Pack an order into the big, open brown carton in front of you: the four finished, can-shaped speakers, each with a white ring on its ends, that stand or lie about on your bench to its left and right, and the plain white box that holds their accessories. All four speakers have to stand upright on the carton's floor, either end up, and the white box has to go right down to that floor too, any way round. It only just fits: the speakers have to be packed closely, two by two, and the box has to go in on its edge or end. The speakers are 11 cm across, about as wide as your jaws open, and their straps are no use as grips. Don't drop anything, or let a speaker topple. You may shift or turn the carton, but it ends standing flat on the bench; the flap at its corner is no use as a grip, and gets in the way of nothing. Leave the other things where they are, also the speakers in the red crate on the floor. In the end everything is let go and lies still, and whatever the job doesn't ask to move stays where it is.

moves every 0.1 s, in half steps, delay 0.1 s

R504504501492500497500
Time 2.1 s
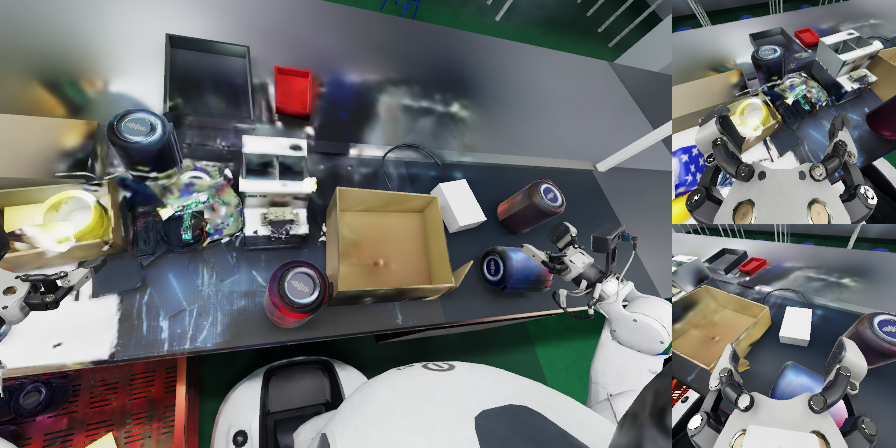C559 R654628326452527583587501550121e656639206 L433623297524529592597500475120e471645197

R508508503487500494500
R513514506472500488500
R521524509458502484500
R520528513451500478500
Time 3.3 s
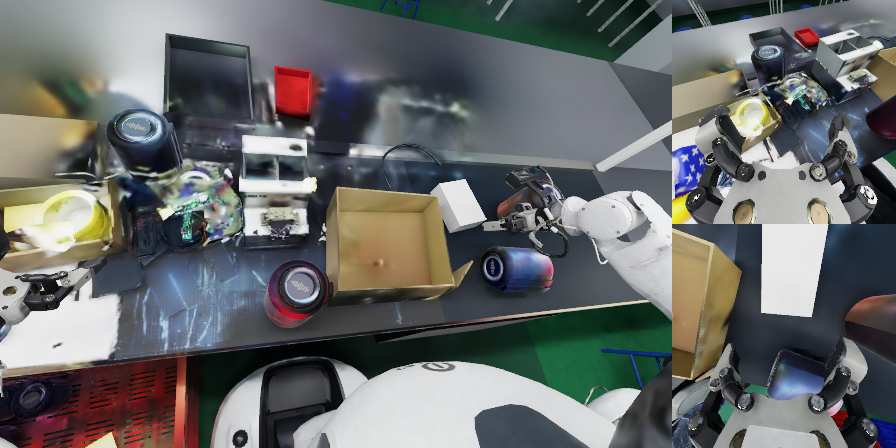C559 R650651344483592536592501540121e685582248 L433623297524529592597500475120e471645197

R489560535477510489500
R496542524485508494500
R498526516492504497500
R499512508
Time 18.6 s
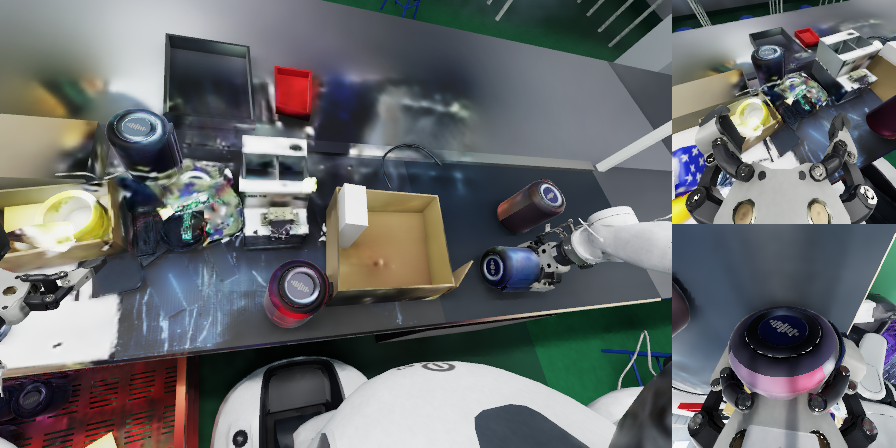C559 R683669317501600500505500400119e663547268 L433623297524529592597500475120e471645197

R498494502501498494490
R498488502499498490490
R493472505501492478490
R491458509503490466490
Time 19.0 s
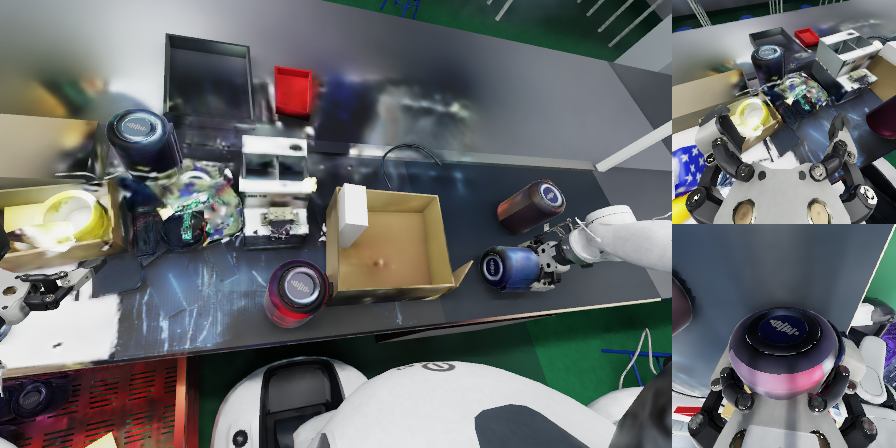C559 R683668317507600500506500400119e661545269 L433623297524529592597500475120e471645197

R482448515505484456490
R477446517505478450490
R470448514508472449490
R468454509510472449490
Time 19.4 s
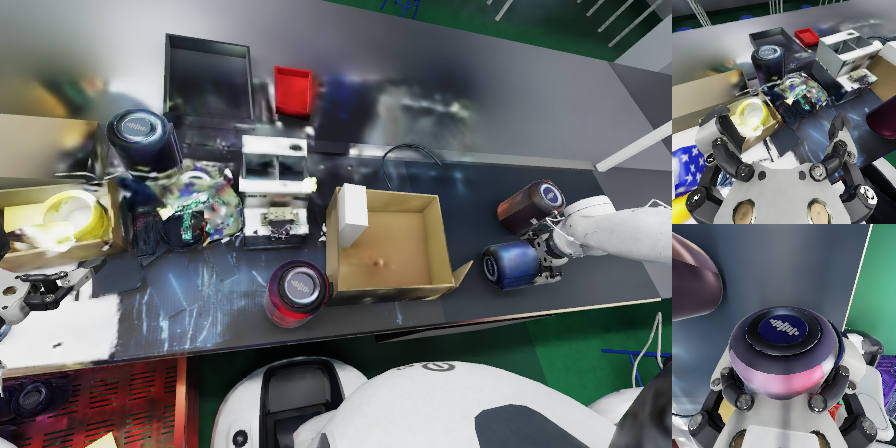C559 R680658320539592508518500402119e648536271 L433623297524529592597500475120e471645197

R465460505511470451490
R464466501513468451490e434490521
R463472492515468452490e439504527
R461478488517468454490
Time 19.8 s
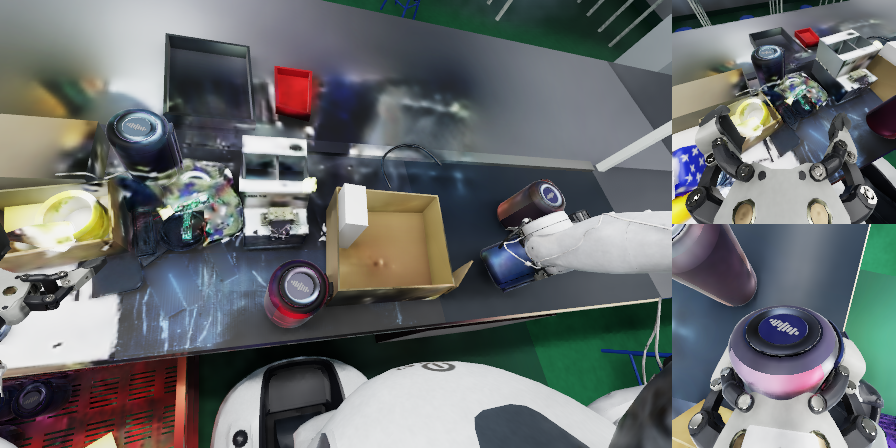C559 R674650322566570528539501408119e633532275 L433623297524529592597500475120e471645197

R466482499515464466490
R470482512510462473490
R474474539509458481490
R473472561506452489490
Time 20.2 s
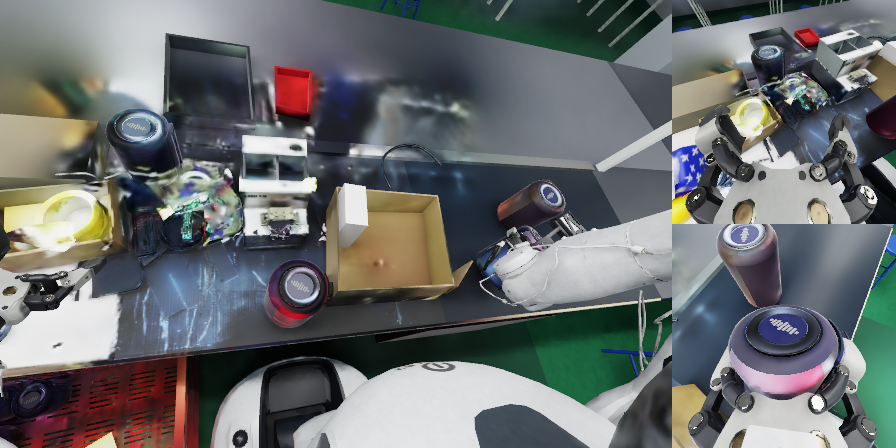C559 R666646324568550554562500422119e623535281 L433623297524529592597500475120e471645197

R478466567507452491490
R478462565507452493490e499488490
R475462561507452493490e505490491
R475460559511452494490
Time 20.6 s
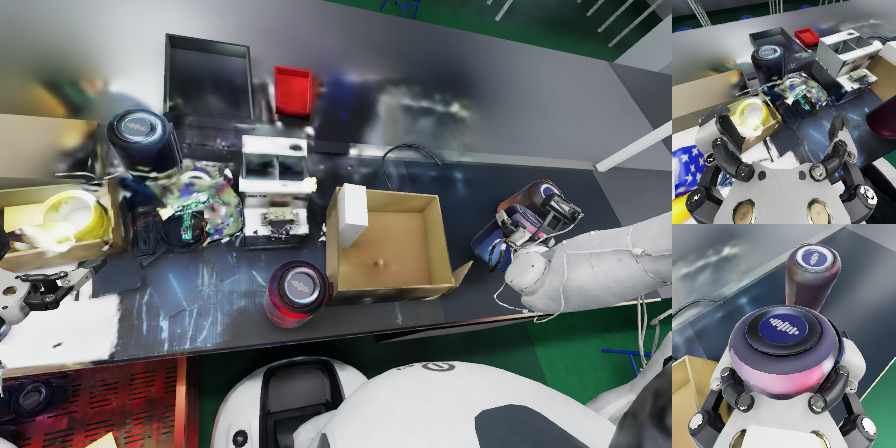C559 R659640338545544578587500450118e620534281 L433623297524529592597500475120e471645197

R470460554511452494490
R466462550511452494490
R460462540513450496490
R457462534513450496490e518502499
